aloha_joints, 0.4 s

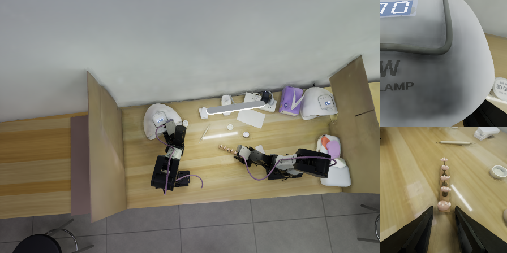R joints 69 83 2 39 5 5, 108 -67 14, 35 66 -67, 88 -47 0, 39. L joints -17 81 13 16 -25 -27, 275 299 25, 66 24 -72, 33 -94 -1, 48. Camera -39 212 1423, 22 -2 -97, -7 -100 0
[-0.297, 1.416, 0.227, 0.282, -0.430, -0.475, 0.53, 1.205, 1.456, 0.033, 0.688, 0.090, 0.084, 0.43]

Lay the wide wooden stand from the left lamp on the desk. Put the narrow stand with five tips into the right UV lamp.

[-0.297, 1.417, 0.227, 0.282, -0.428, -0.474, 0.53, 1.194, 1.472, 0.036, 0.719, 0.077, 0.071, 0.43]
